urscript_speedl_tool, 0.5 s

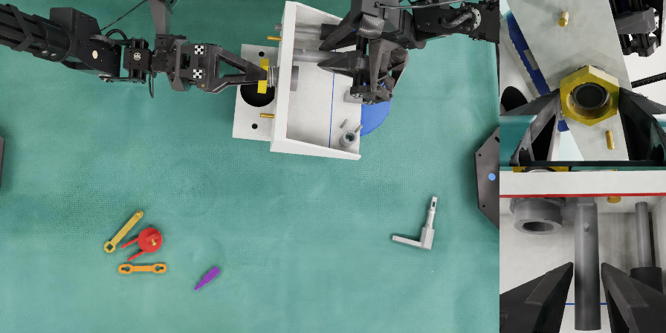R 137 663 292, -68 73 9, 13 1 99, 17. L 41 669 266, 100 -4 -8, -6 -96 -29, 42. Camera 801, 4 98 20, 100 -4 0

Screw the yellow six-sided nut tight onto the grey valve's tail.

speedl(in_tool([0.000, 0.000, 0.000, 0.00, 0.00, 0.00]), a=5) # right
rq_move(255) # right
speedl(in_tool([0.001, -0.001, 0.010, 0.00, 0.00, 0.00]), a=5) # left
rq_move(255) # left
